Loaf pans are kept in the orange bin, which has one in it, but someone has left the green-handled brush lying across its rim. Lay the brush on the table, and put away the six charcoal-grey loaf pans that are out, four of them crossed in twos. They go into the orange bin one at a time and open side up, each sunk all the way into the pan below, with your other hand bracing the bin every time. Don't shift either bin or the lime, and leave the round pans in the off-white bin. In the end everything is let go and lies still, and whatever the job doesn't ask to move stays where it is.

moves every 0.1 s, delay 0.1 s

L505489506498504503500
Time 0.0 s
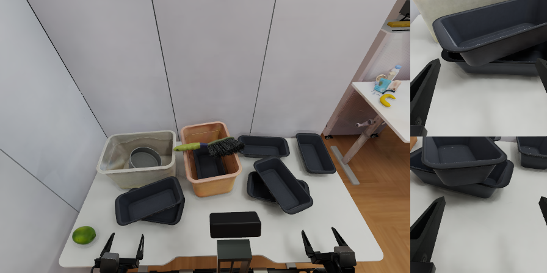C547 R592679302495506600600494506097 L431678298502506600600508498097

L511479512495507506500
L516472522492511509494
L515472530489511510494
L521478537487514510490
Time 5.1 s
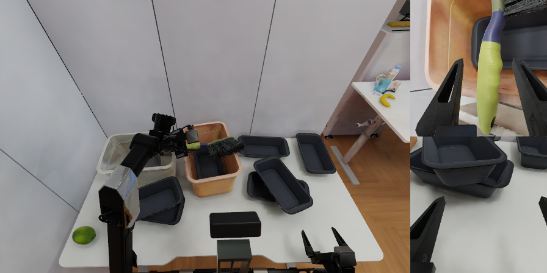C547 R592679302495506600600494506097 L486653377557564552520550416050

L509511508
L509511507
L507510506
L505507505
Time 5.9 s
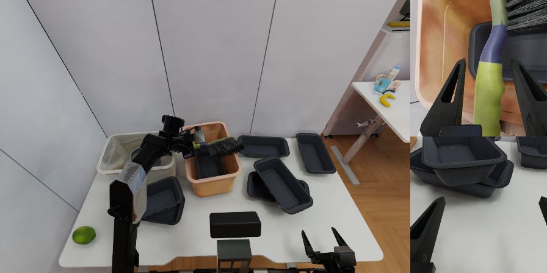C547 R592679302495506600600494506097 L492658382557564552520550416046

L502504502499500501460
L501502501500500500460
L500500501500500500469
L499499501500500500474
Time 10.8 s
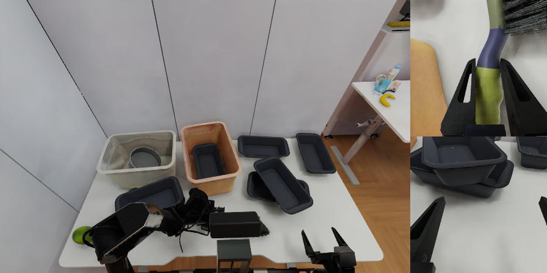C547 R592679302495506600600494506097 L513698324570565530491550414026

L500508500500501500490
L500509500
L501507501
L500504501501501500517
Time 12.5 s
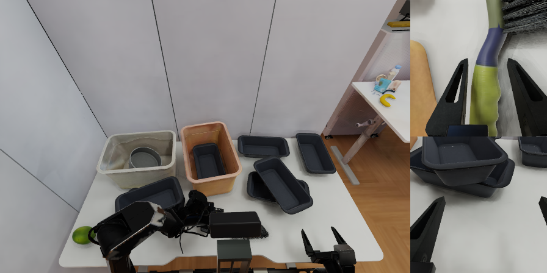C547 R591677304492513599600496508097 L510699321570566528492546412041

R495491510493497503492 L485471497500496496500
R492489514491496504492 L479470498498494497500
R492487518489496504500 L475465498498494496500
R493489520489497505492 L473463501498494495500
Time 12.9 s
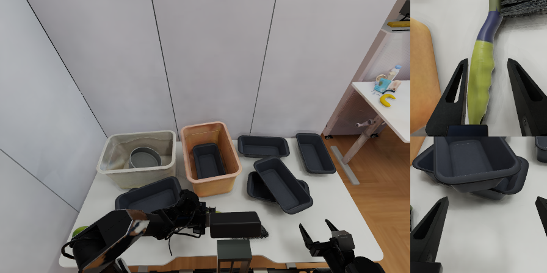C547 R588673309486525596599502514088 L501692319568567529499541409041

R490490521489496505492 L471464506498493495500
R488491522489496504495 L470465508497493495500
R488494514493495502500 L481475505499495496500
R483495514493494502492 L480478507500495497500
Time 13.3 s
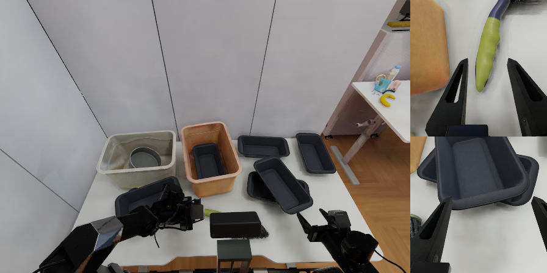C547 R584670315480535592598509518081 L492683321569566532508537407041

R485493519491497504492 L473479507497495497500
R477493524489494504500 L467476511496493497500
R487497516493498502500 L479482508499495497500
R485497515493497502492 L478485509499495498500
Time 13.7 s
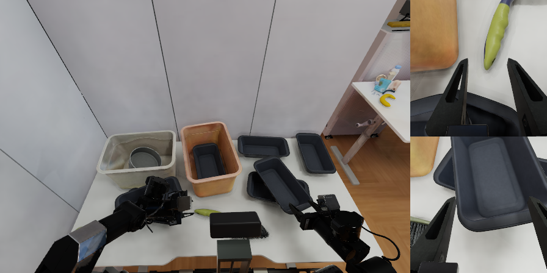C547 R579668322476544587597515520074 L482677323569565532515530406041

R480495519490497504492 L472486509497495498500
R476493526488496504500 L465484513496493497500
R483497516493496502500 L477489509498495498500
R484496516493498503491 L476492510497494499500
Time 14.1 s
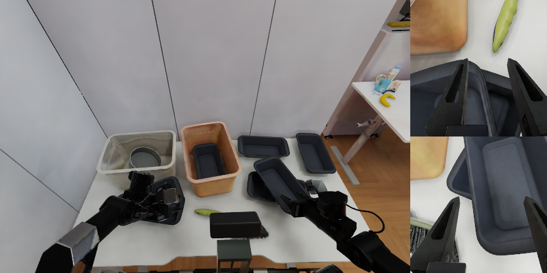C547 R572666330471553580596521521066 L472673326569565532521525405041

R478495519491497504491 L470493509496495498500
R473494526489496504500 L463493514495493498500
R483498516492497502500 L476497510496494499500
R483496517493498502492 L476500511496494499500
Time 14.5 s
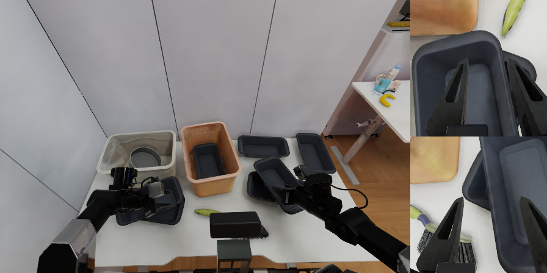C547 R564664337466560572594528521058 L461671328569565533527520406041

R478495519491497504492 L471499510495495499500
R472494526490496505500 L463499514493493498500
R483498516493498502500 L476501510495496498500
R482497517493498502500 L475504511495495499500
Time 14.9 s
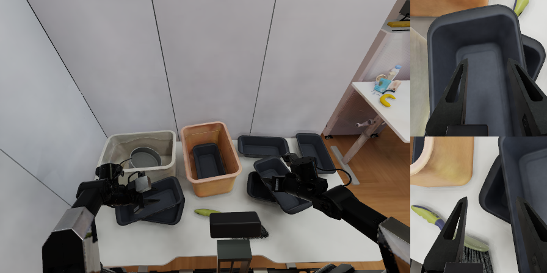C547 R555663344460567562591535520050 L450670331569565533532514406041

R477495519490497504500 L470503510494495498500
R472494526489496504500 L463502514494493498500
R483498517493498502500 L475503510495495498500
R483497517494498503500 L475504510495496498500
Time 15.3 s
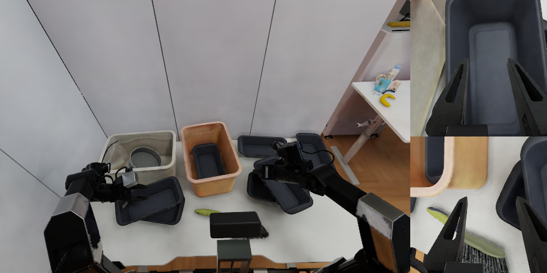C547 R547661351456572554589541519050 L439670334568565534538509408041

R480496516492498503500 L472503510495496498500
R478496520493498503500 L469504512494495498500
R482499516493497503500 L475505510494496498500
R487498512495498502500 L479505508495496498500
